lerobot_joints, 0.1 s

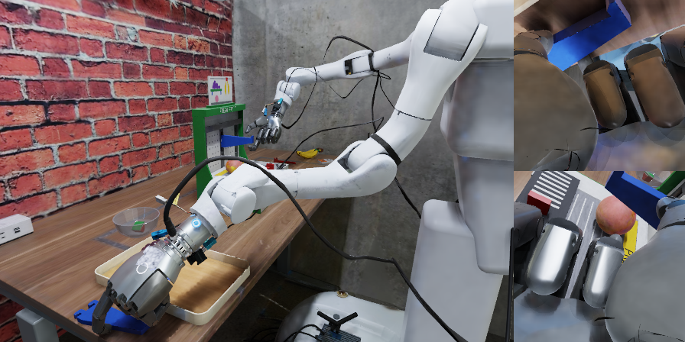R joints 23 -45 -90 -72 134 -56 -19, 595 -20 208, 15 98 -8, 20 5 98, 45, tips -23 -129 249, -21 -184 250, -3 -137 150, 18 -140 143, 34 -152 127. L joints 38 -3 -45 -85 90 35 -11, 472 687 10, 37 7 -93, -19 98 0, 29, tips -45 147 237, -46 186 238, -19 146 142, 0 150 131, 19 159 122. Camera 42 970 418, 45 -85 -28, -88 -47 0
{"right_j1.pos": 22.9, "right_j2.pos": -45.0, "right_j3.pos": -89.8, "right_j4.pos": -71.9, "right_j5.pos": 133.7, "right_j6.pos": -56.4, "right_j7.pos": -19.2, "right_grip.pos": 48, "right_thumb_x.pos": -23.0, "right_thumb_y.pos": -128.7, "right_thumb_z.pos": 249.2, "right_index_x.pos": -20.5, "right_index_y.pos": -183.6, "right_index_z.pos": 250.2, "right_middle_x.pos": -3.4, "right_middle_y.pos": -137.3, "right_middle_z.pos": 150.1, "right_ring_x.pos": 18.3, "right_ring_y.pos": -139.8, "right_ring_z.pos": 142.8, "right_little_x.pos": 34.0, "right_little_y.pos": -151.7, "right_little_z.pos": 126.8, "left_j1.pos": 38.3, "left_j2.pos": -2.6, "left_j3.pos": -45.3, "left_j4.pos": -84.9, "left_j5.pos": 90.4, "left_j6.pos": 35.2, "left_j7.pos": -11.5, "left_grip.pos": 31, "left_thumb_x.pos": -44.8, "left_thumb_y.pos": 147.3, "left_thumb_z.pos": 237.0, "left_index_x.pos": -45.7, "left_index_y.pos": 186.0, "left_index_z.pos": 237.6, "left_middle_x.pos": -19.1, "left_middle_y.pos": 145.7, "left_middle_z.pos": 141.9, "left_ring_x.pos": -0.2, "left_ring_y.pos": 150.4, "left_ring_z.pos": 131.5, "left_little_x.pos": 18.9, "left_little_y.pos": 159.0, "left_little_z.pos": 122.3}

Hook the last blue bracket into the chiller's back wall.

{"right_j1.pos": 22.9, "right_j2.pos": -45.0, "right_j3.pos": -89.8, "right_j4.pos": -71.9, "right_j5.pos": 133.7, "right_j6.pos": -56.4, "right_j7.pos": -19.2, "right_grip.pos": 50, "right_thumb_x.pos": -22.8, "right_thumb_y.pos": -129.1, "right_thumb_z.pos": 249.1, "right_index_x.pos": -20.3, "right_index_y.pos": -183.0, "right_index_z.pos": 250.1, "right_middle_x.pos": -3.4, "right_middle_y.pos": -137.3, "right_middle_z.pos": 150.1, "right_ring_x.pos": 18.3, "right_ring_y.pos": -139.9, "right_ring_z.pos": 142.7, "right_little_x.pos": 34.0, "right_little_y.pos": -151.7, "right_little_z.pos": 126.8, "left_j1.pos": 38.3, "left_j2.pos": -2.6, "left_j3.pos": -45.3, "left_j4.pos": -84.8, "left_j5.pos": 90.4, "left_j6.pos": 35.2, "left_j7.pos": -11.3, "left_grip.pos": 0, "left_thumb_x.pos": -44.9, "left_thumb_y.pos": 147.2, "left_thumb_z.pos": 237.0, "left_index_x.pos": -45.6, "left_index_y.pos": 185.8, "left_index_z.pos": 237.6, "left_middle_x.pos": -19.1, "left_middle_y.pos": 145.7, "left_middle_z.pos": 141.9, "left_ring_x.pos": -0.1, "left_ring_y.pos": 150.4, "left_ring_z.pos": 131.5, "left_little_x.pos": 18.9, "left_little_y.pos": 159.1, "left_little_z.pos": 122.3}
